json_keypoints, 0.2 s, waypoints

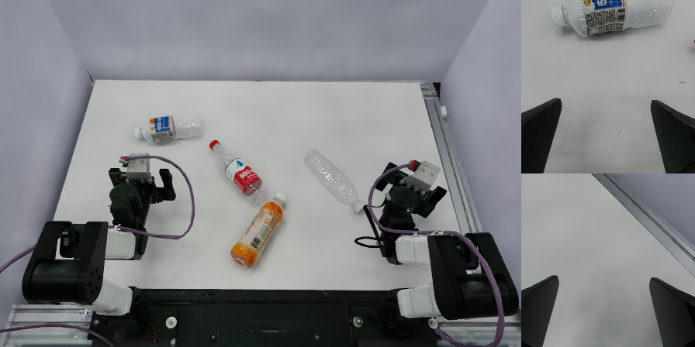R 332 -379 97, 83 -53 -17, -54 -84 -2, 92. L 361 302 80, 98 -1 -22, -1 -100 0, 92. Camera -157 9 958, 51 0 -86, 0 -100 0
{"right": {"points": [232.0, -315.4, 116.6, 362.0, -331.7, 97.8, 301.9, -425.7, 95.4]}, "left": {"points": [243.8, 302.7, 106.0, 360.5, 245.8, 80.2, 361.4, 357.4, 79.8]}}

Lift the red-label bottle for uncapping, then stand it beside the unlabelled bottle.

{"right": {"points": [235.4, -313.7, 120.6, 365.3, -330.1, 101.5, 305.1, -424.0, 98.2]}, "left": {"points": [247.6, 297.4, 109.7, 364.3, 241.9, 81.1, 363.4, 353.5, 78.8]}}
